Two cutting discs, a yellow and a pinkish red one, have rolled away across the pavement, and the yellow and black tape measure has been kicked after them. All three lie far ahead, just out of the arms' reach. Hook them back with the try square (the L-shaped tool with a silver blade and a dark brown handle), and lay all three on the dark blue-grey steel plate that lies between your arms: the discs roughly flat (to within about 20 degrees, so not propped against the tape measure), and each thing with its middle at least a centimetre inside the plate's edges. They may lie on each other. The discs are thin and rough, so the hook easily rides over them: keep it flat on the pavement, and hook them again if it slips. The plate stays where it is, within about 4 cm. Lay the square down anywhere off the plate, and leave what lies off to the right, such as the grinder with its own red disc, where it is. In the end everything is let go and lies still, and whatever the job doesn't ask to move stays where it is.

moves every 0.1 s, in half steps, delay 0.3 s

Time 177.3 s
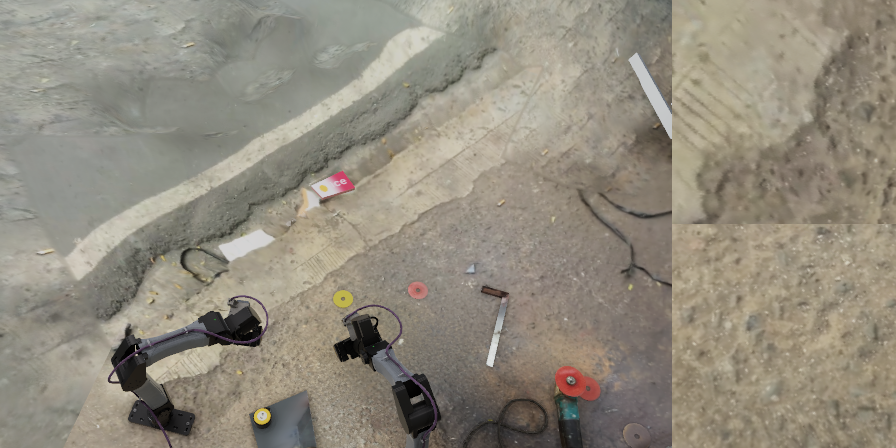C554 R512975485473579555589499545093 L425961482507586550599502483092

R548490544496508500500
R550490548496510500500
R561490559498512500500
R554492546498510500500
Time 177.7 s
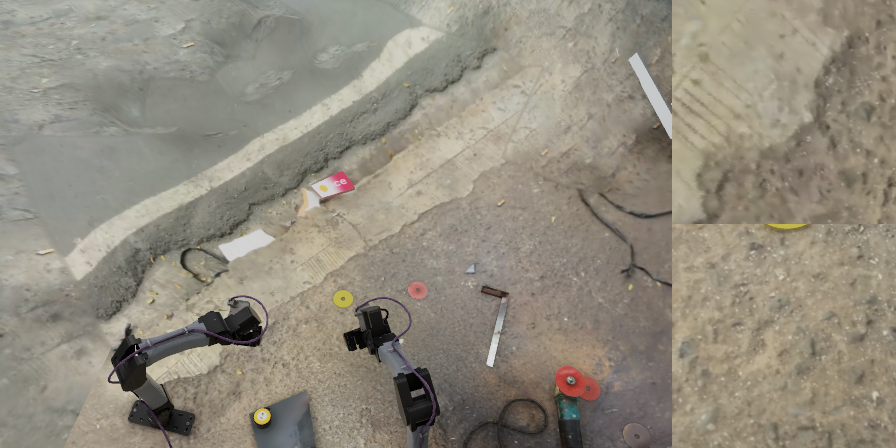C554 R520976493478579558593499537093 L425961482507586550599502483092

R554494544496512500500
R554496546496512500500
R565494557496516500500
R558496544496514500500
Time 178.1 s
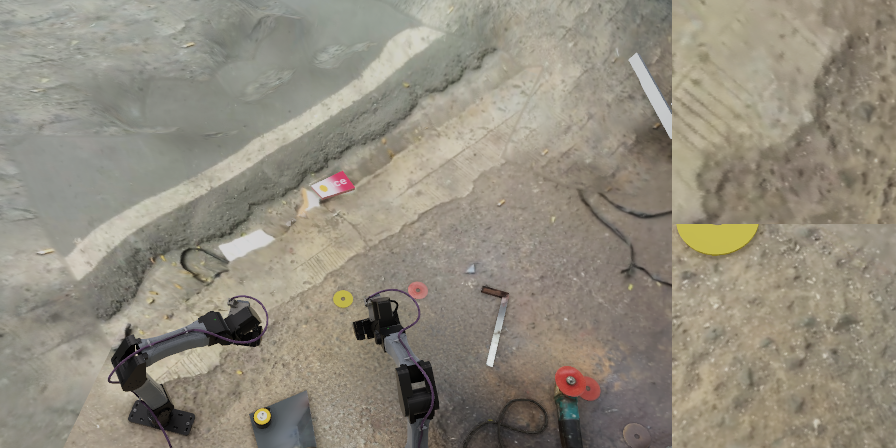C554 R529976501483578560596499528093 L425961482507586550599502483092

R560498543496514500500
R560500543496516500500
R569502555496520500500
R562500543496518500500
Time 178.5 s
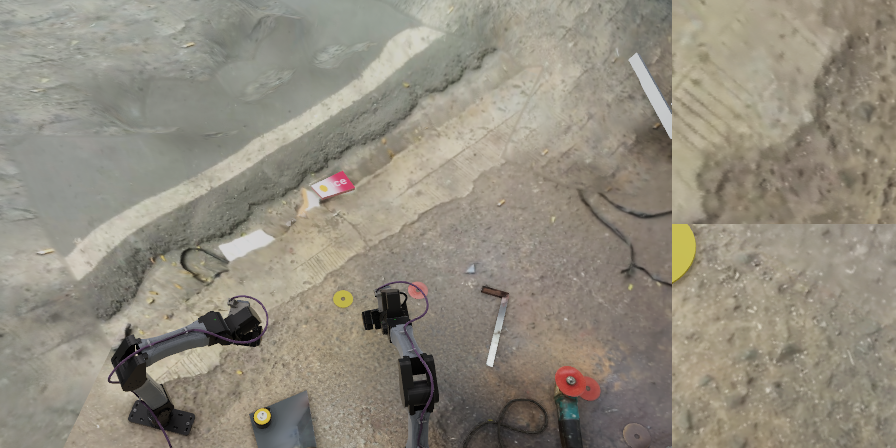C554 R537977510487578561598499521093 L425961482507586550599502483092

R564504543494520500500
R566506543494520500500
R573506554494522500500
R565508539494520500500
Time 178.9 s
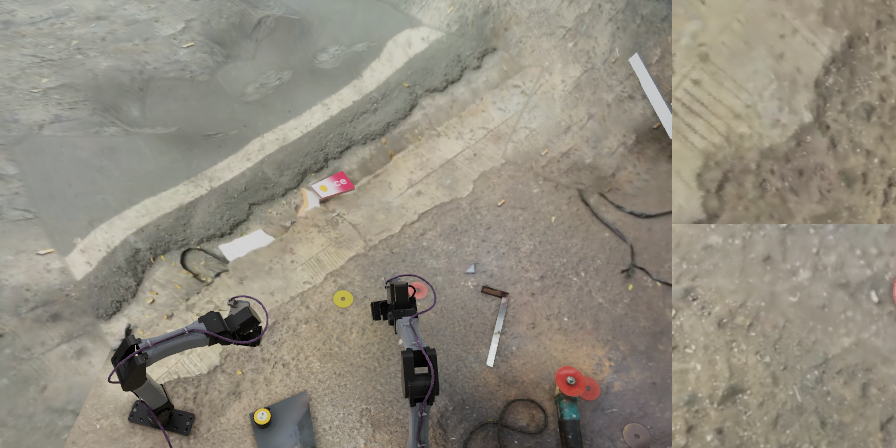C554 R545979518492578562599499513093 L425961482507586550599502483092

R567512537494520500500
R565514535494520500500
R563514541494520500500
R563514535494520500500
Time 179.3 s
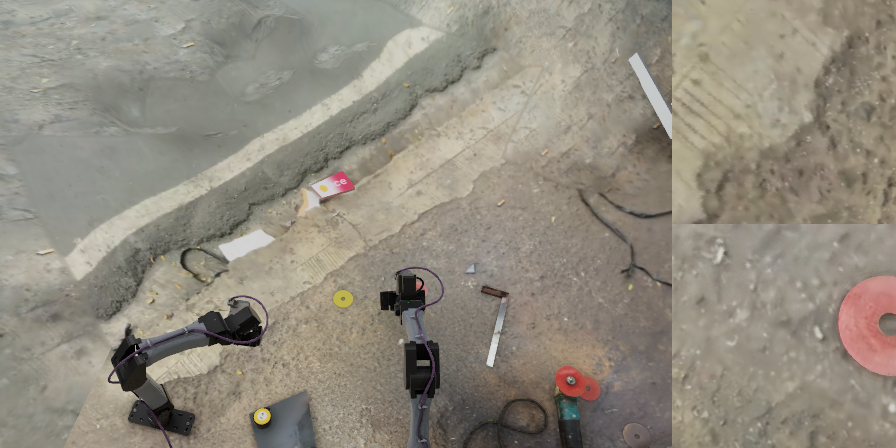C554 R554981527498577563600500504093 L425961482507586550599502483092

R547510516492514501500
R541510511492510501500
R535510509492506501500
R535510511494504500500
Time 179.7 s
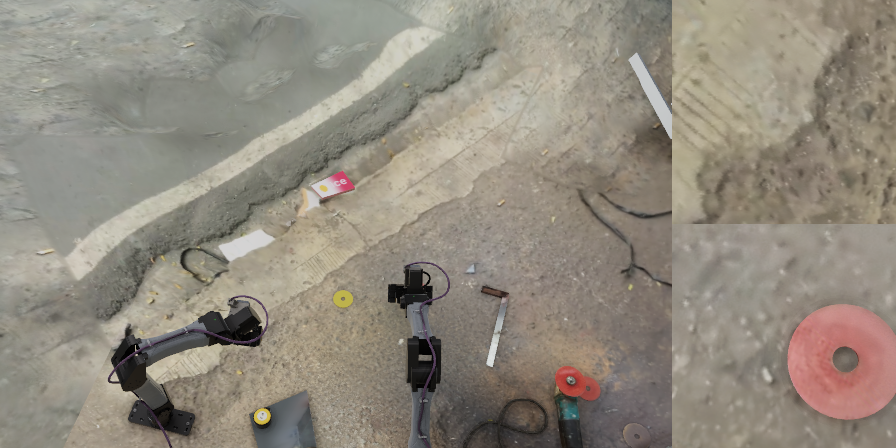C554 R562984535503577564600500495093 L425961482507586550599502483092

R533514507494504500500
R530512504492502501500
R526510504494500500500
R525506506
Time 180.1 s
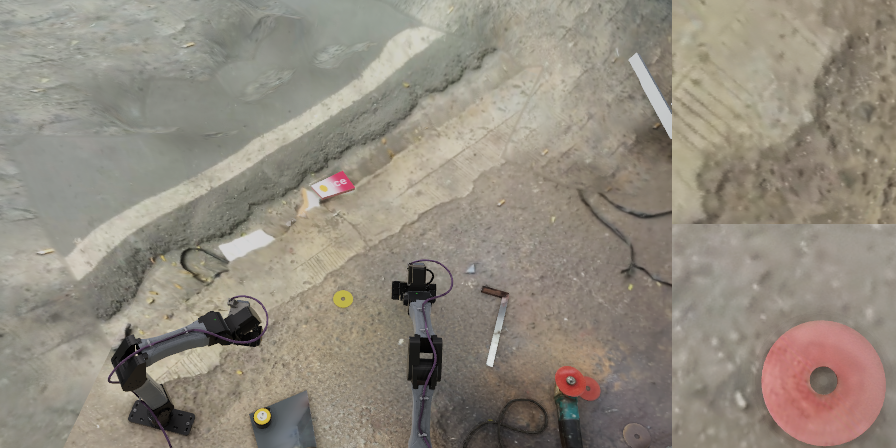C554 R565985538505577563600500492093 L425961482507586550599502483092

R524506504
R523504506
R518502501494498500500
R514502497494498500500
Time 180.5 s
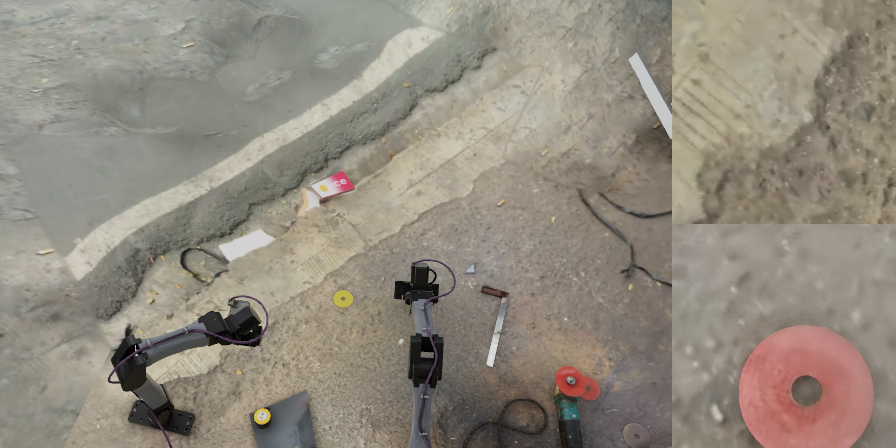C554 R568987539506578563600500491093 L425961482507586550599502483092

R509500493494496500500
R510498495494496500500
R509500493494496500500
R509500493494496500500
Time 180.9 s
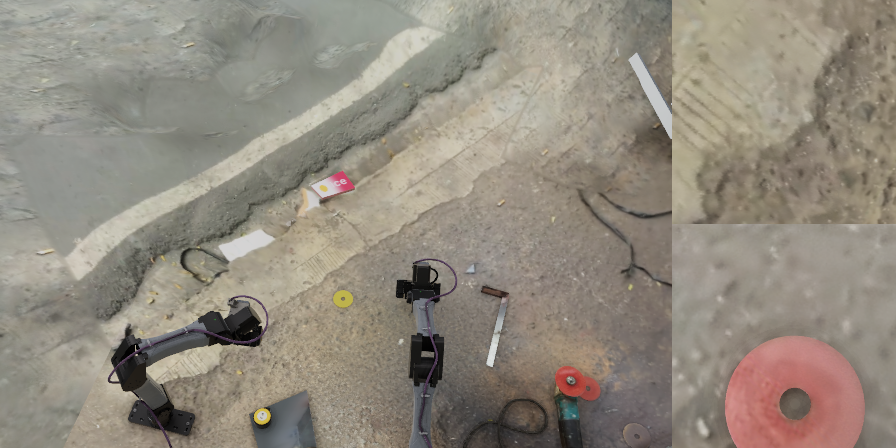C554 R569988540507578563599500490093 L425961482507586550599502483092

R510500495
R506500496
hold
R494504498
R494502500
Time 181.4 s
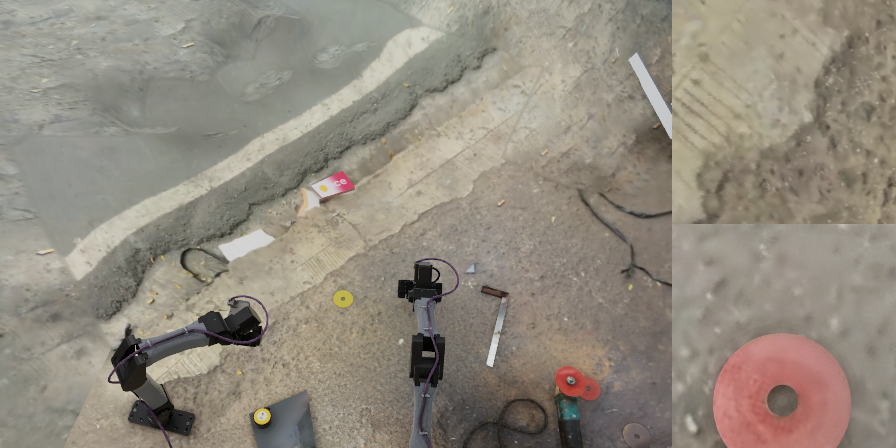C554 R571988540507579561599499490093 L425961482507586550599502483092

R494500502
R496498502
R498498502
R498498502
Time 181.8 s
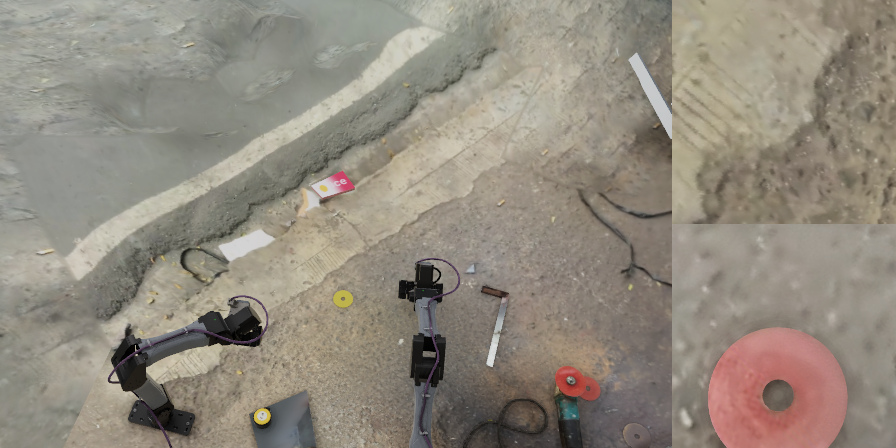C554 R571988539506580560600499491093 L425961482507586550599502483092

hold
R498498502
hold
R499510510
R499522518
R498528522
R499526514
R499520510
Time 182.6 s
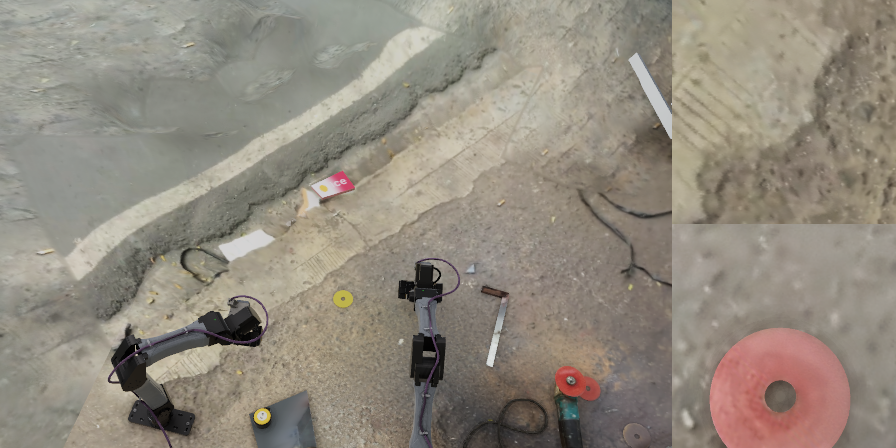C554 R571989540506579560600499491093 L425961482507586550599502483092

R501510512
R501508514
R501510510
R498512506
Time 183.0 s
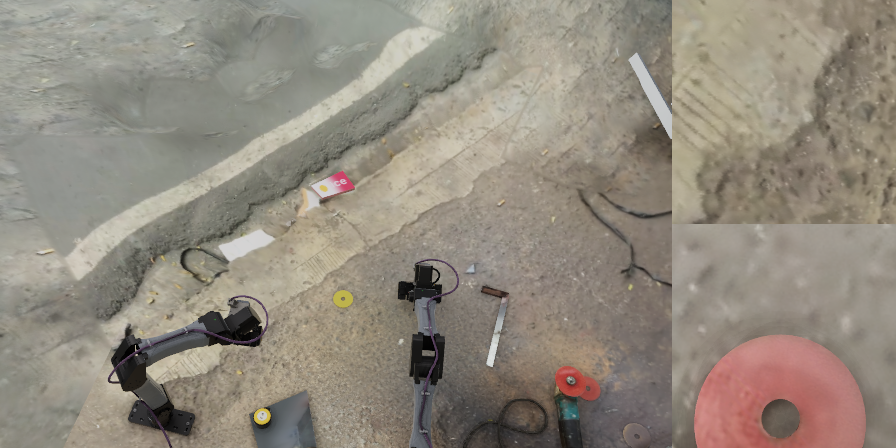C554 R571994542506580560600499491093 L425961482507586550599502483092

R498510506
R500508506
R500508504
R500510502
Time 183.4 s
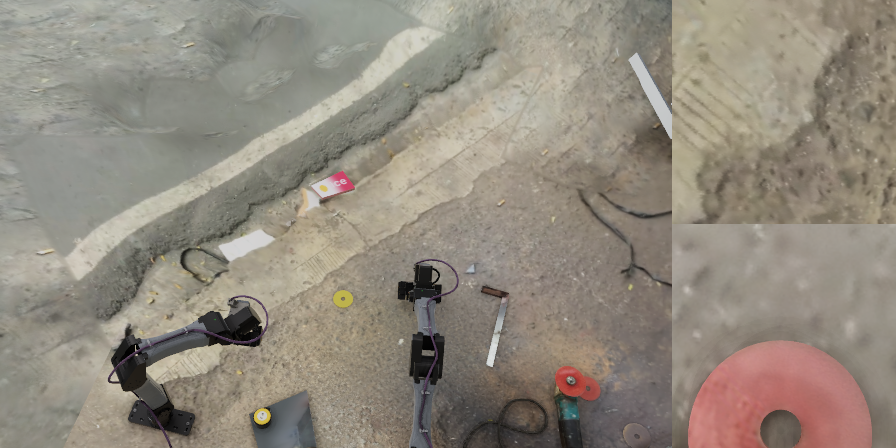C554 R571995542506580559600499491093 L425961482507586550599502483092

R498510500
R498512498
R498512496
R500510498
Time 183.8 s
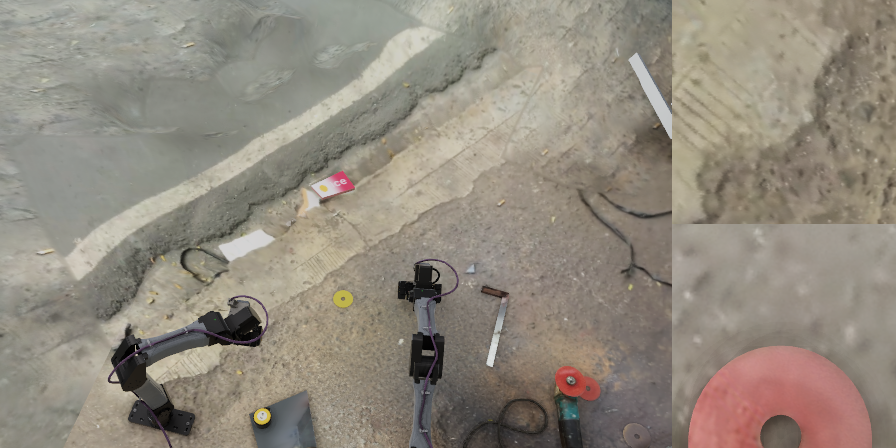C554 R571995543506580560600499491093 L425961482507586550599502483092

R500510496
R500510494
R499510490
R499510488
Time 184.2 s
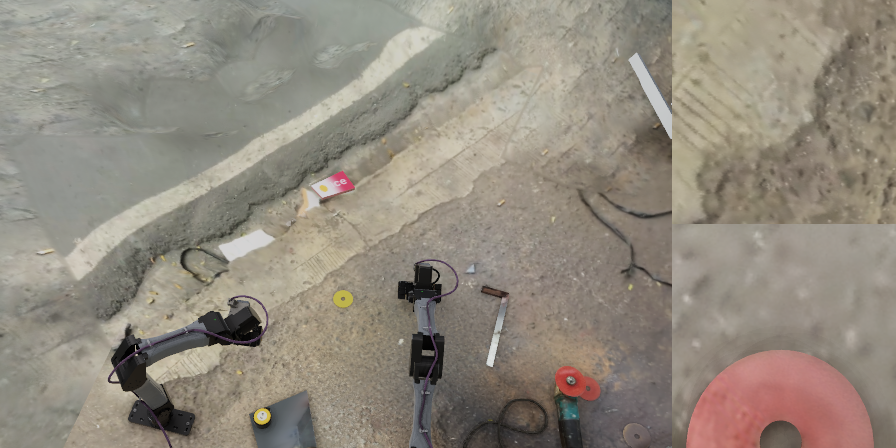C554 R571995543506579561600499491093 L425961482507586550599502483092

R499510486494502500500
R499510484492502501500
R499510486492502501500
R501510486492502501500
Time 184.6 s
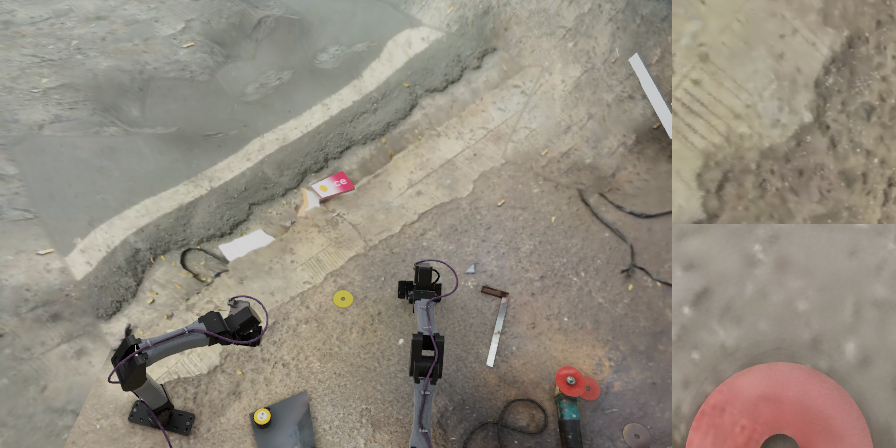C554 R571995544506577563600499492093 L425961482507586550599502483092

R501510486492502501500
R501508486492502501500
R501508488494502500500
R501508488494502500460
R501508488494502500460
R499508492494500502460
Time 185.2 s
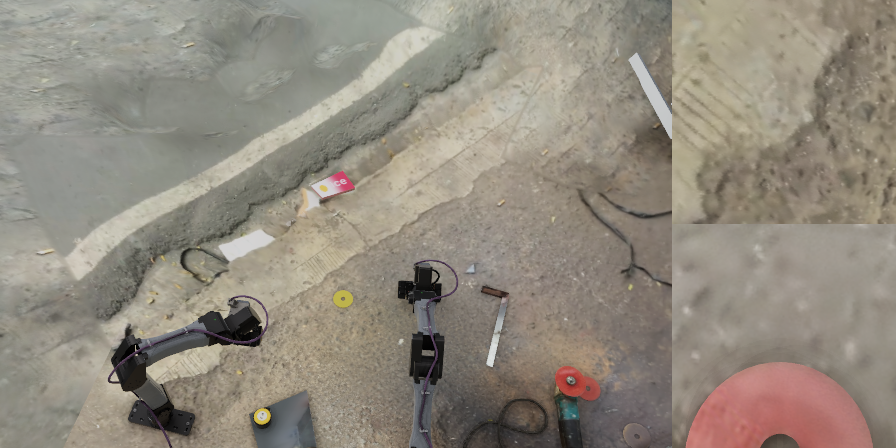C554 R571995544506577564600499492093 L425961482507586550599502483092

R499508492496500500460
R497508492496500500460
R497506492496500500460
R499488492
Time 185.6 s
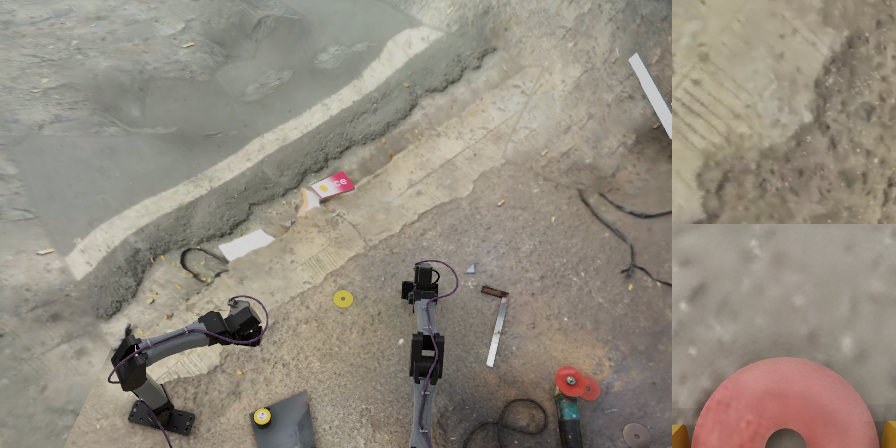C554 R572995544507577563600499491068 L425961482507586550599502483092

R499468492
R487446467496492500490
R474426446496484500490
R459416435502478500490
R446408450512472499490
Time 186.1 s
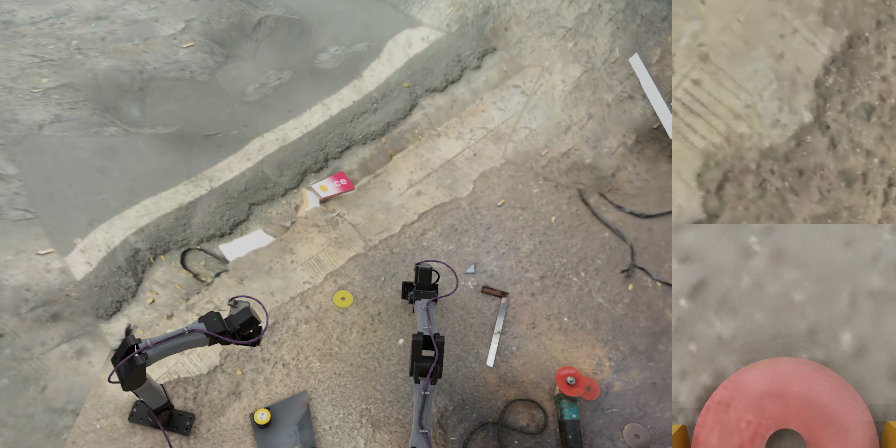C554 R572995543507579562600499490068 L425961482507586550599502483092

R437398471524468498490
R446396508532472497490
R443388519538472499490
R441386521540472499490
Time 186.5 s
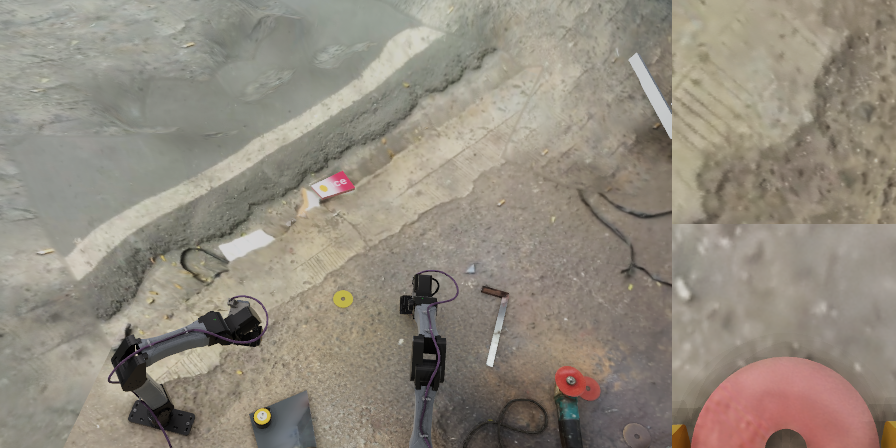C554 R567995524502588548600500495068 L425961482507586550599502483092

R434384507542470499490
R444382531546474498490
R443380535550474500490
R441382535550472502490
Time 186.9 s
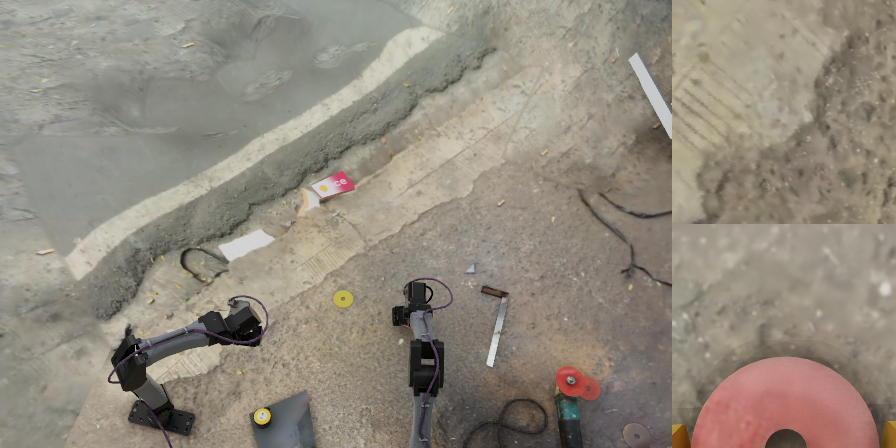C554 R559994514496590543600502505068 L425961482507586550599502483092

R431388520548470502490
R441390535548474502490
R437390537550474502490
R434392533550474504490
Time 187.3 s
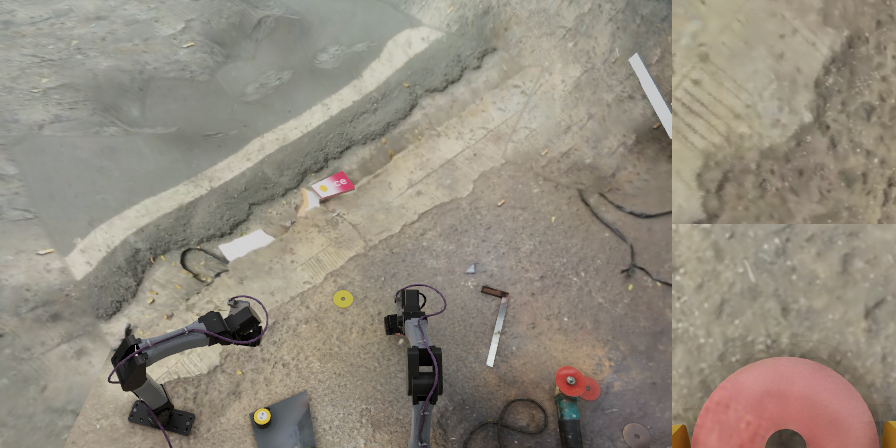C554 R552990505491590542599503514068 L425961482507586550599502483092

R427394518548472504490
R436396531546474504490
R432396533549474506490
R432400529549474506490
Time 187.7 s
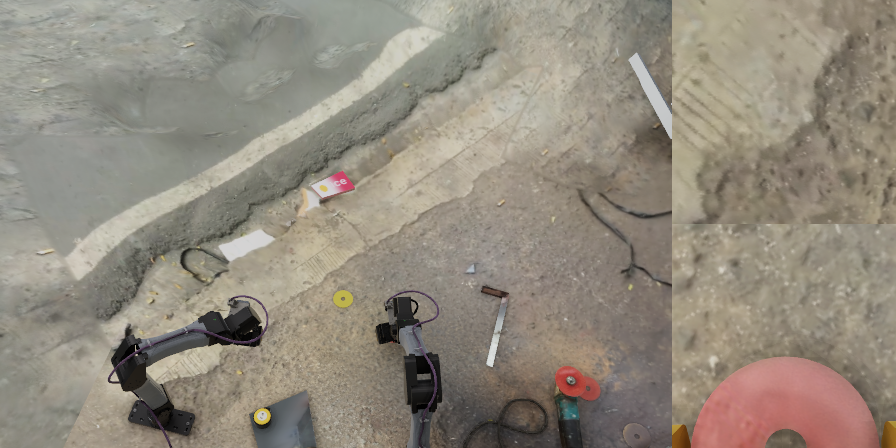C554 R544988496487590541597504522068 L425961482507586550599502483092

R423406512545472506490
R430406528545474508490
R428404530547474510490
R428408522545474510490
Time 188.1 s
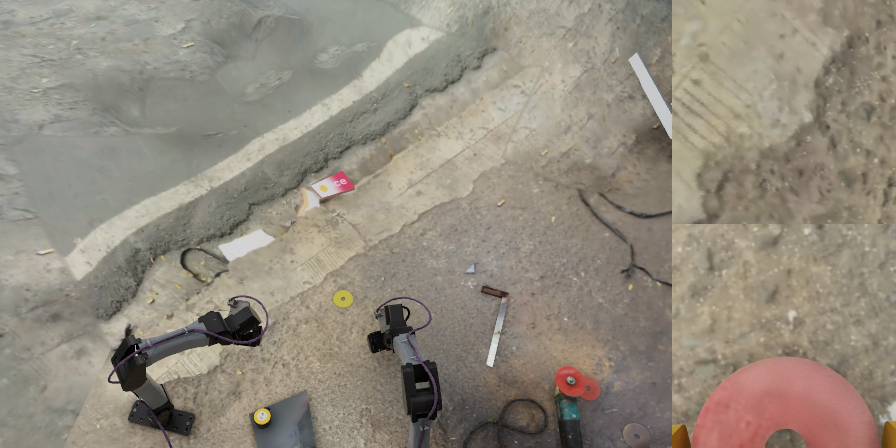C554 R536986488483590540595504531068 L425961482507586550599502483092

R418412508545472510490
R426410524545474510490
R424410524545476512490
R422412522543476515490
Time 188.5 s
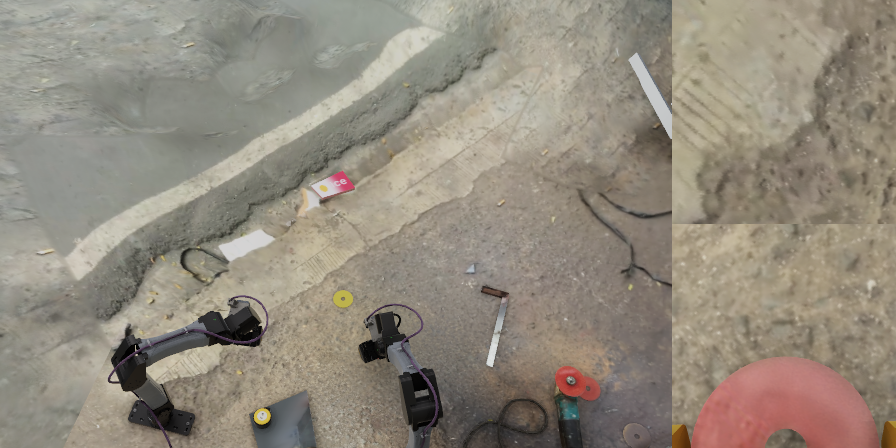C554 R528984480478590539592505540068 L425961482507586550599502483092

R412416507543472515490
R423414520543476515490
R421416518541478517490
R419416516541478517490
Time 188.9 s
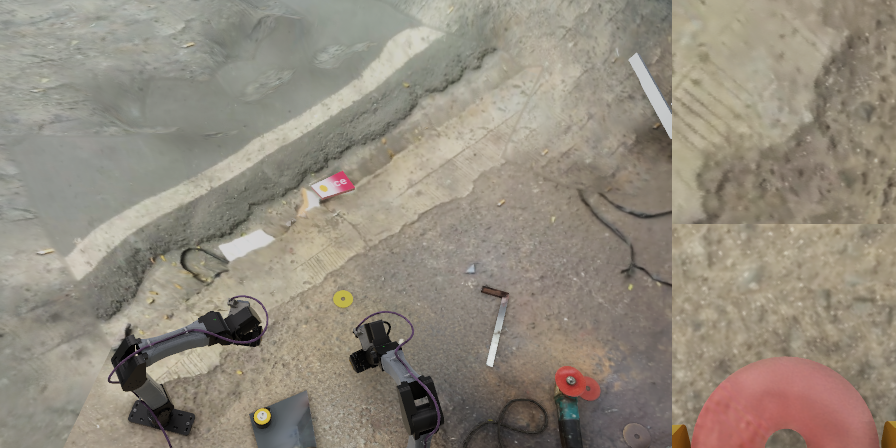C554 R520983472474589537587505549068 L425961482507586550599502483092

R408420503540476519490
R419420514540480519490
R421422516540482521490
R417424513538482521490
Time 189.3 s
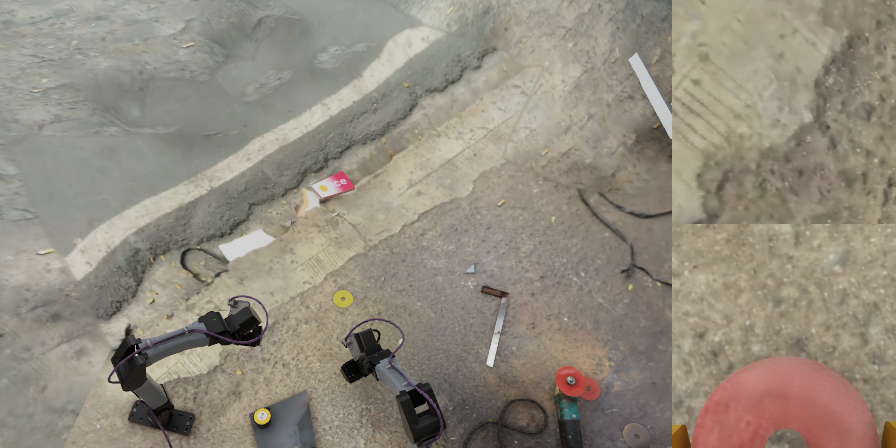C554 R512982464470589534581505558068 L425961482507586550599502483092

R406424501538480521490
R415422515538484523490
R417422515538486523490
R415426511536486525490
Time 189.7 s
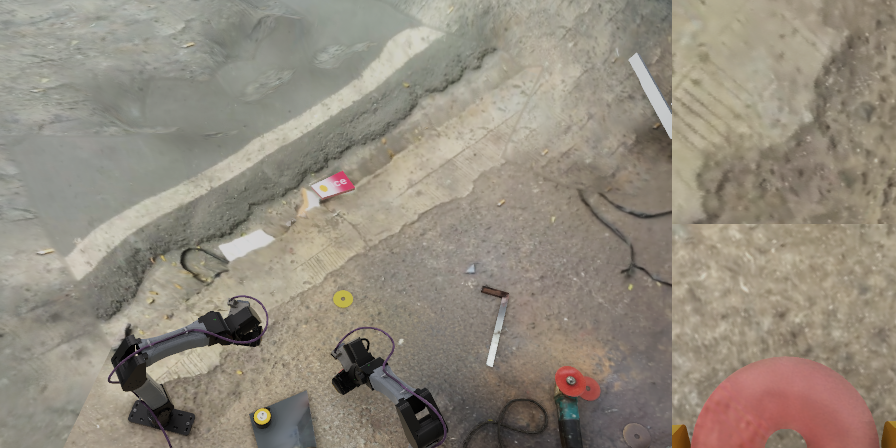C554 R504982455466589531574505567068 L425961482507586550599502483092

R404428500536484525490
R411426511536486525490
R411426511536488527490
R408426509536488529490
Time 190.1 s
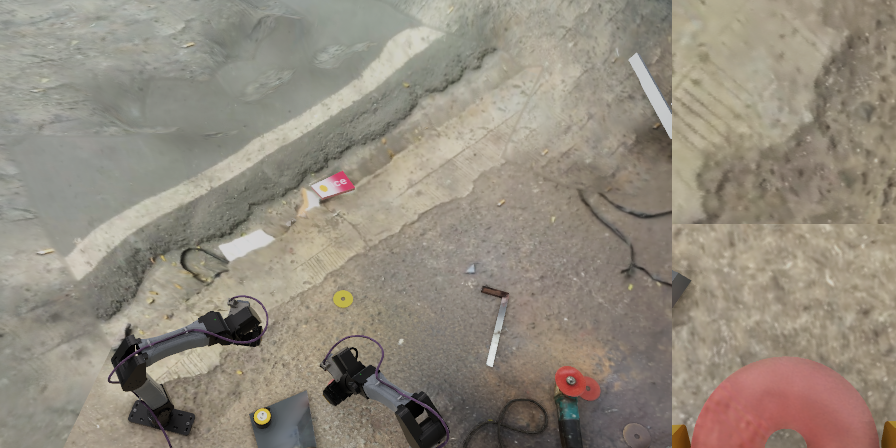C554 R496982446464589527568506573068 L425961482507586550599502483092

R400430498535486531490
R404428508535486531490
R404428508533488534490
R400432504533488534490
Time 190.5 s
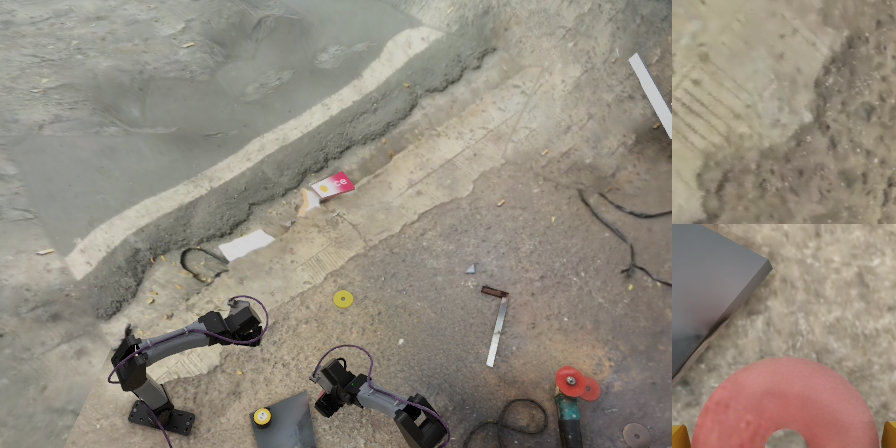C554 R489983437462590523561505579068 L425961482507586550599502483092

R393436490531484534490
R400436498529486534490
R406442507527490534490
R413446513525494534490
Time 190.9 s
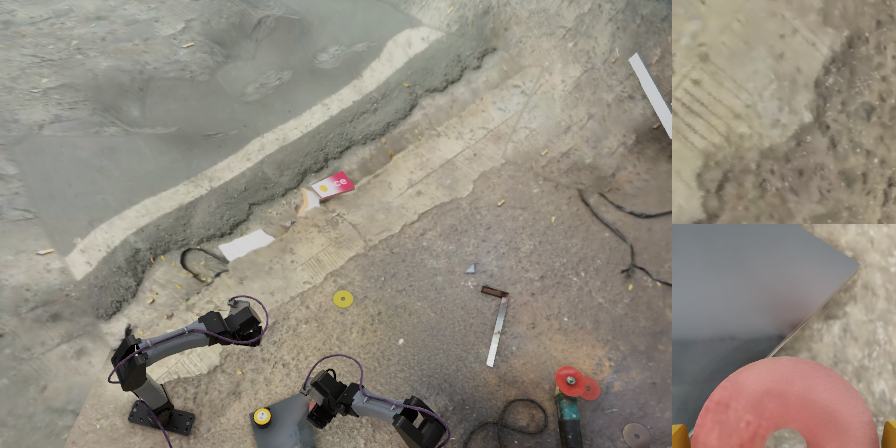C554 R482983429459589521553505585068 L425961482507586550599502483092

R415452511525494532490
R417454511523494532490
R421454516522494530490
R424452522522496530490
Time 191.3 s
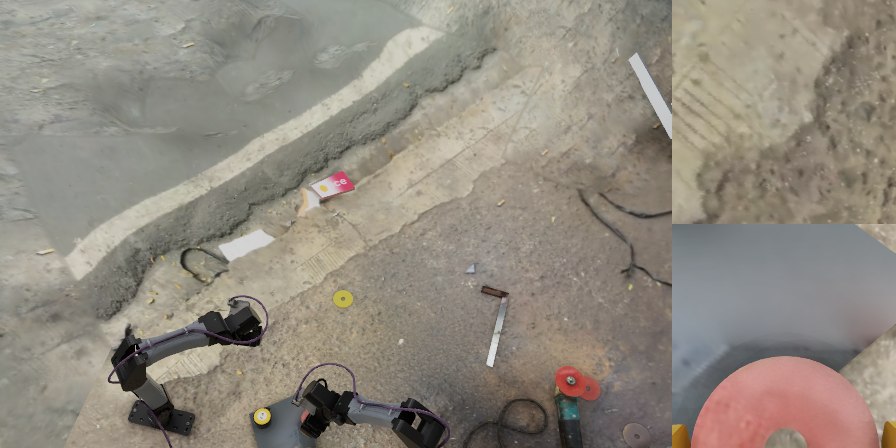C554 R477983422456588519547504588068 L425961482507586550599502483092

R424452522523496532490
R424450522521496532490
R424452522521496532490
R424452522521496532490
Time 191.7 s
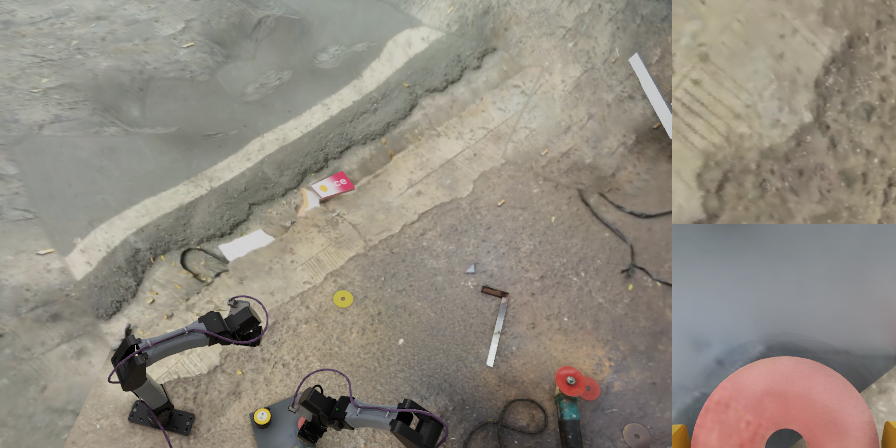C554 R475984419456588518544504590068 L425961482507586550599502483092

R426450524521498532490
R428448528521498532490
R430446534521500532490
R433446535520500530490
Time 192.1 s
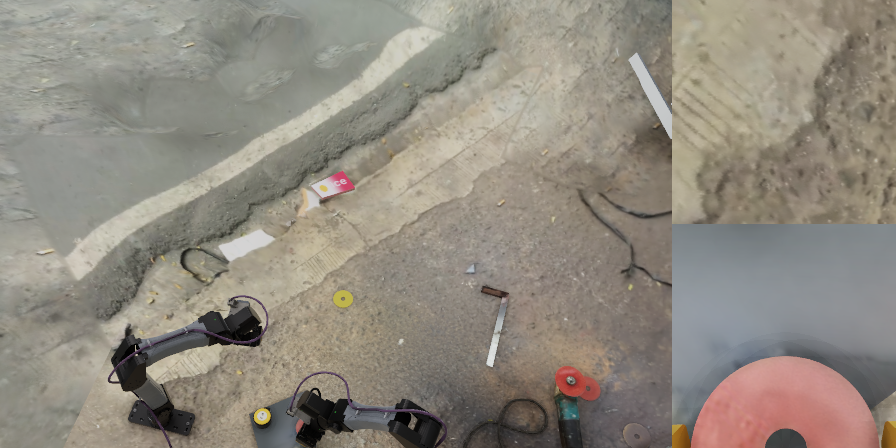C554 R473985417455588517542504591068 L425961482507586550599502483092

R432446533520500530490
R432446533520500530490
R434446533518500531490
R438446531516500531490
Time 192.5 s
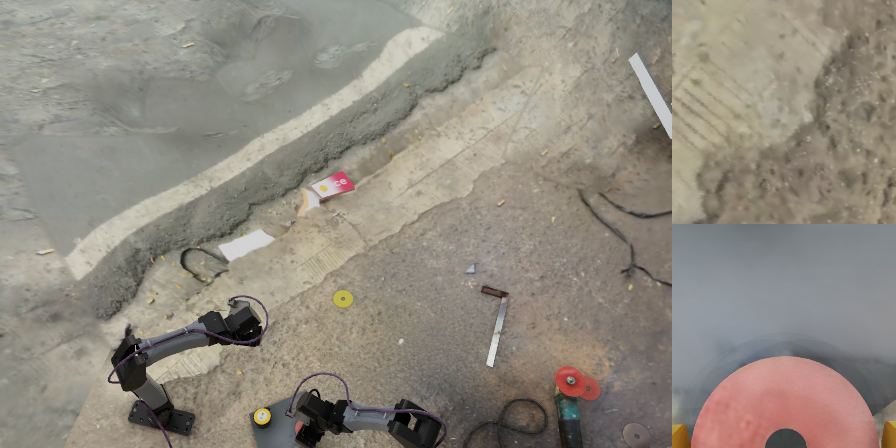C554 R473985416455588517541504591068 L425961482507586550599502483092

R444450527514500527490
R452456522512498523490
R465468515509498517490
R479482508505498512490
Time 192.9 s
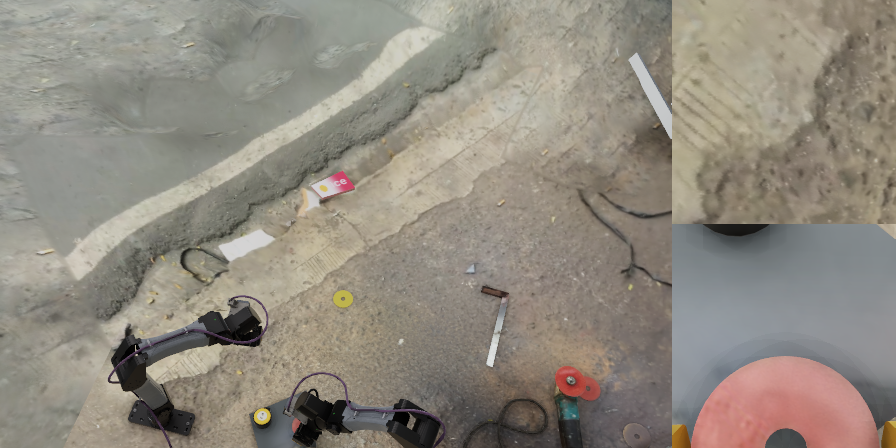C554 R470983418451585521542502591068 L425961482507586550599502483092

R488492505502498506490
R494498500
hold
hold
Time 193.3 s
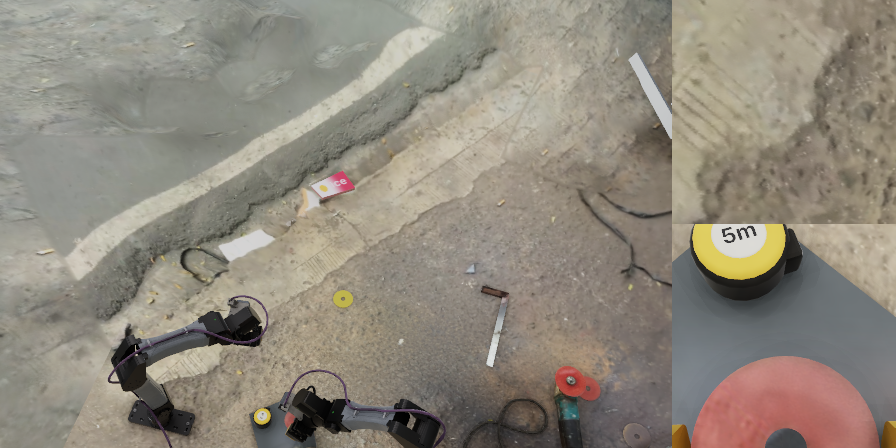C554 R465979420445580524542502591068 L425961482507586550599502483092

hold
hold
R504520498
R506540500
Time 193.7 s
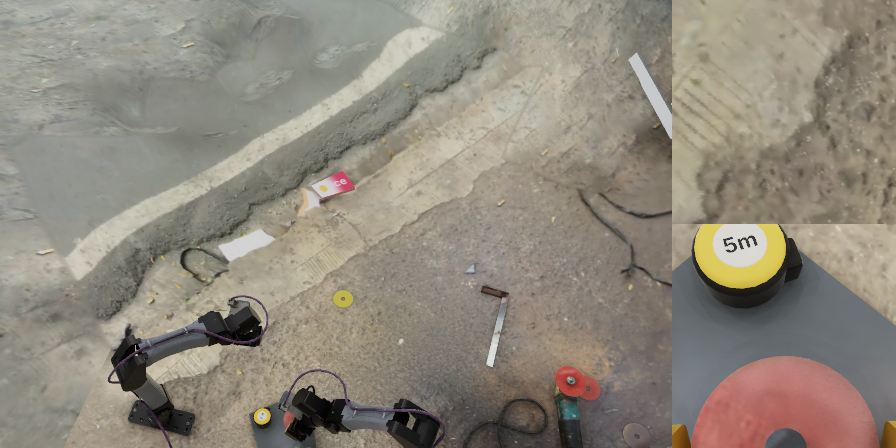C554 R465979421444579524541501591068 L425961482507586550599502483092

R508558499
R514570497498502498490
R516564495
R512548497
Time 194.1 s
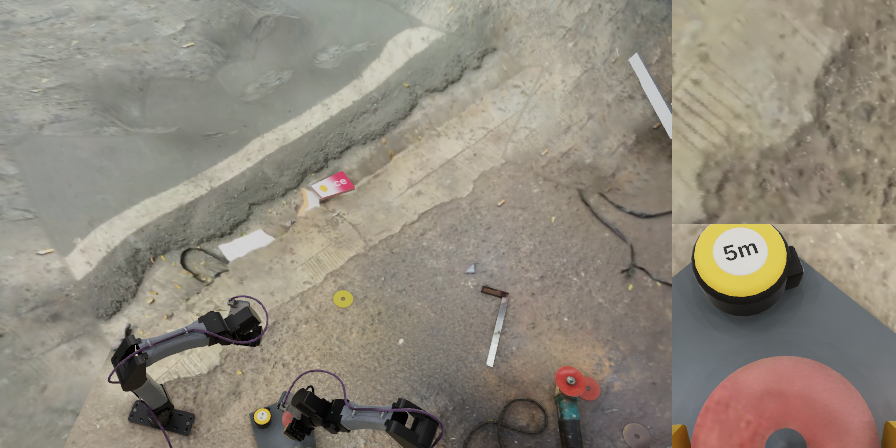C554 R464980421443578525541501591068 L425961482507586550599502483092

R510530499
R510522497
R516520495498502498518
R518522495496502496518
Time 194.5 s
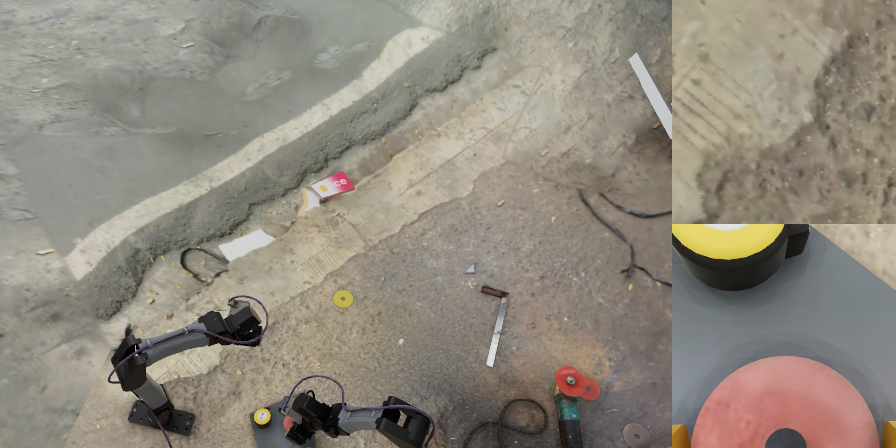C554 R464988421443579525541501591068 L425961482507586550599502483092

R519524492496502494517
R521524492496502494500
R519522492496502494500
R514514495
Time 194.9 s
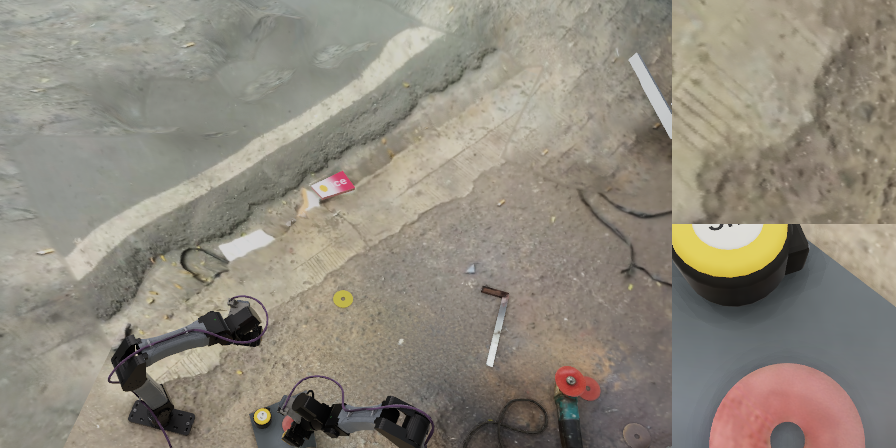C554 R463987421441577525541501591085 L425961482507586550599502483092

R508486497
R508462497
R517438517500504500500
R525414536500506500500
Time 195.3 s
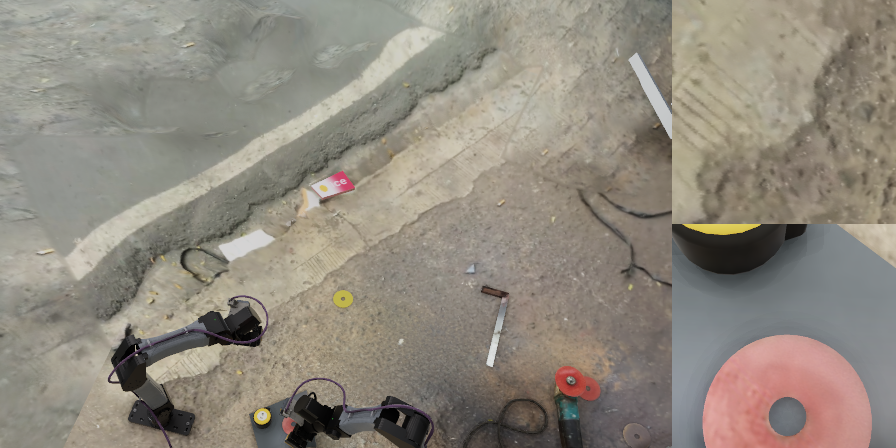C554 R465990420443579524541501591085 L425961482507586550599502483092

R525408562502512504500
R526418578502514504500
R532440576500514500500
R526458550498508498500
